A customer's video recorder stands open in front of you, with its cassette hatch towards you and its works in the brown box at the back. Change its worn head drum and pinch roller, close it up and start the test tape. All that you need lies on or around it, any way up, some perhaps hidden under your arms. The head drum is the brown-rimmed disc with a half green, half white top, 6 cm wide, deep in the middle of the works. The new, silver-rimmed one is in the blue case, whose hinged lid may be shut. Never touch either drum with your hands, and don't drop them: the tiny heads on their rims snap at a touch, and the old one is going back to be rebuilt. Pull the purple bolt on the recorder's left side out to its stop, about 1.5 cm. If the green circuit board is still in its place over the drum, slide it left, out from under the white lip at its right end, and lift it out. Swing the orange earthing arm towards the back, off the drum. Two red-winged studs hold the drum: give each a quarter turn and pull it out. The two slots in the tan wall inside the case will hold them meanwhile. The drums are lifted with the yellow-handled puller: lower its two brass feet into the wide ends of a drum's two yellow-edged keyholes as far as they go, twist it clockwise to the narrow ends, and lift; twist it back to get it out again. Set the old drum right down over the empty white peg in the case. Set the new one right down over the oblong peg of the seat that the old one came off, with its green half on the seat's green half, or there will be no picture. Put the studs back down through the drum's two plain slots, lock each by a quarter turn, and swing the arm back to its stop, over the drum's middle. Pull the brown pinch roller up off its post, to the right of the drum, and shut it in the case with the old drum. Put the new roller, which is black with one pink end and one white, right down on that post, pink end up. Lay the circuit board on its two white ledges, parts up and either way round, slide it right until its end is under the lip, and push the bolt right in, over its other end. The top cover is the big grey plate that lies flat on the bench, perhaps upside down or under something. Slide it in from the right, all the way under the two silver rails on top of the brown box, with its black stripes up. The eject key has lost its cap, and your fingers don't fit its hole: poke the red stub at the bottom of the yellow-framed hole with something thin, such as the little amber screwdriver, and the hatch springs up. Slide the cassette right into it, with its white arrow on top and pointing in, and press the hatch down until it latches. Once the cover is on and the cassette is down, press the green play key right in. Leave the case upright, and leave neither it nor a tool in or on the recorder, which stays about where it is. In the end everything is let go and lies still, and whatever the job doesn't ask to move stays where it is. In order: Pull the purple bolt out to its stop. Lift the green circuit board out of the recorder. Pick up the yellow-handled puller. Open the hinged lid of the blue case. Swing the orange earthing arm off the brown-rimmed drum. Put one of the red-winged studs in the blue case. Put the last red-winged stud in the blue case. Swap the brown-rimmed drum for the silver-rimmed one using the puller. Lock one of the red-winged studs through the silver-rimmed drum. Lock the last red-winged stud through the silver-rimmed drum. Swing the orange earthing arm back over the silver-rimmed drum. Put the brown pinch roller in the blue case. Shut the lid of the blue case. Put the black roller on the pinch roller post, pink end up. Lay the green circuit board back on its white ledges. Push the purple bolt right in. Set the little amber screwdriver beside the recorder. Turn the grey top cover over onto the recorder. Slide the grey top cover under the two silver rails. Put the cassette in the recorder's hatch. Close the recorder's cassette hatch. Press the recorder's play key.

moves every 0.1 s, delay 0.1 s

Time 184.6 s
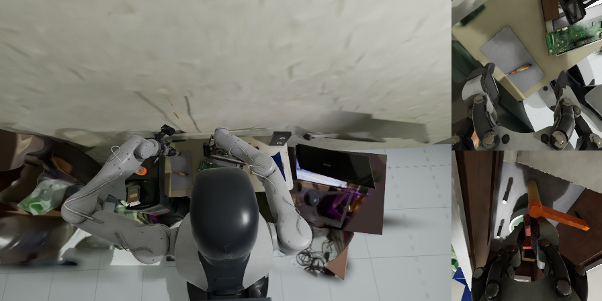C573 R491823348500600500486500599007e540726296 L425772333535591522586479453077e368694251

hold
hold
hold
R500500499499507500505
R500500499499515500500
R500500500500519500500
